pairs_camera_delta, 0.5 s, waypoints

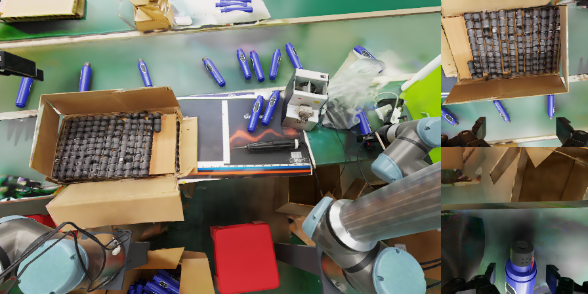R 582 -35 814, 16 1 99, -98 8 16, 67. L -426 -152 444, -1 -5 100, -100 -3 -1, 87. Camera 758, 0 -40 -92

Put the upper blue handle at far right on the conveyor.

R: position x=+0 y=+0 z=+2 rotation rx=+0.0 ry=+0.0 rz=-0.1 grip=-40
